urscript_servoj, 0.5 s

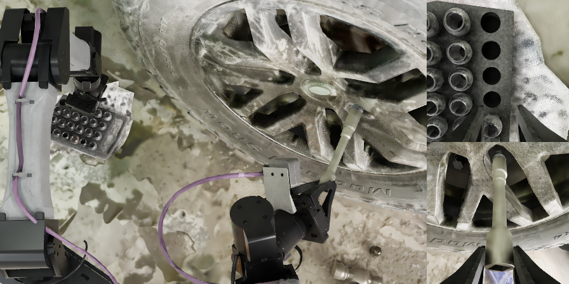R joints 48 107 26 52 56 -27, 334 -71 397, 94 -20 -27, 8 -65 76, 21. L joints 34 169 96 -12 -13 -68, 337 507 61, -5 25 -97, 98 22 1, 26. Camera 68 -33 1138, 30 19 -93, 54 -84 0
servoj([0.8340, 1.8743, 0.4612, 0.9030, 0.9803, -0.4715]) # right
rq_move(194) # right
servoj([0.6018, 2.9468, 1.6833, -0.2059, -0.2345, -1.1830]) # left
rq_move(182) # left

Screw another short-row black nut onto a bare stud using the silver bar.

servoj([0.8012, 1.8957, 0.4957, 0.9084, 0.9451, -0.4769]) # right
rq_move(255) # right
rq_move(184) # left
